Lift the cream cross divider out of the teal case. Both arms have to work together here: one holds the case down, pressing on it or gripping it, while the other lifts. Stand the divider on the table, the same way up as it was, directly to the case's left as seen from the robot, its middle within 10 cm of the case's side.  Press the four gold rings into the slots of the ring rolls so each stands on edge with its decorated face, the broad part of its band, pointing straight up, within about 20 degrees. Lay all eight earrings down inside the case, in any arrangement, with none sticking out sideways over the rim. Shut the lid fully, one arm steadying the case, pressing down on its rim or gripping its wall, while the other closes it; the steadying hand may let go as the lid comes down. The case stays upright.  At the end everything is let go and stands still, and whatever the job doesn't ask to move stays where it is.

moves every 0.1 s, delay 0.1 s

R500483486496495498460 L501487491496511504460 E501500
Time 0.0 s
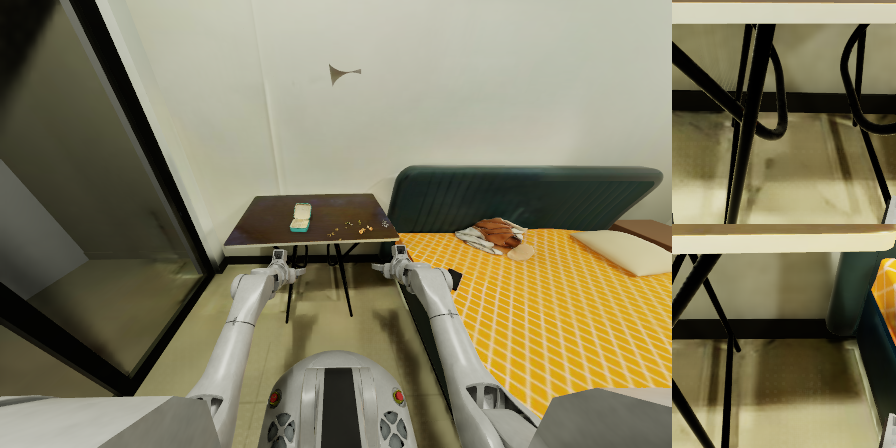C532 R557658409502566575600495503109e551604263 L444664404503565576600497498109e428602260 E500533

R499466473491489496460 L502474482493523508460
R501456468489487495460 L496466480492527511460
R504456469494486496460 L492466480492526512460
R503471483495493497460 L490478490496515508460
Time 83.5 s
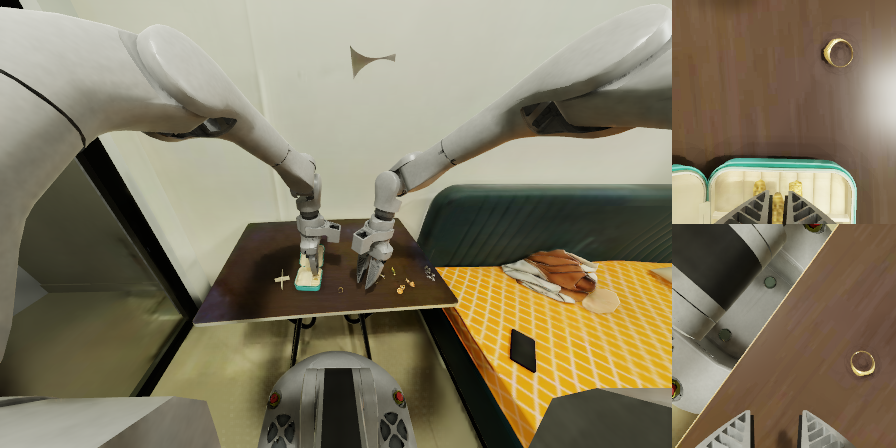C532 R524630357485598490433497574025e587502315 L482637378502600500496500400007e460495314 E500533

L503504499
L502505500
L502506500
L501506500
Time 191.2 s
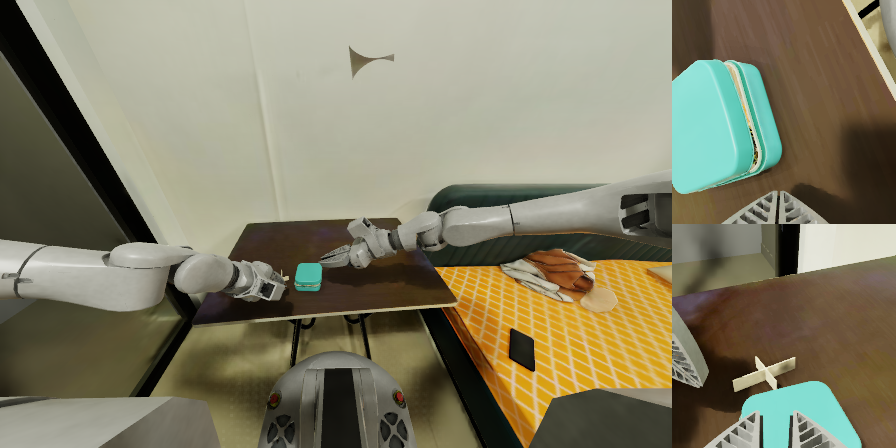C532 R489614367421556526529496596015e619536294 L457632357525579555468561427000e381513271 E500533

done
